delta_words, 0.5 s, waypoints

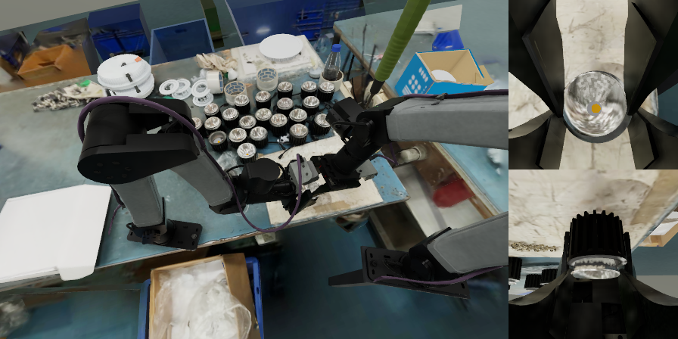R 113 507 243, -35 93 -10, 25 0 -97, 47. L 108 540 240, 91 34 23, 24 0 -97, 59. Camera 571, -7 86 51, 100 8 0

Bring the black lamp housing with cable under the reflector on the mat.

R right 2 down 6 cw 1 close 6 L left 1 down 3 tipleft 1 close 12
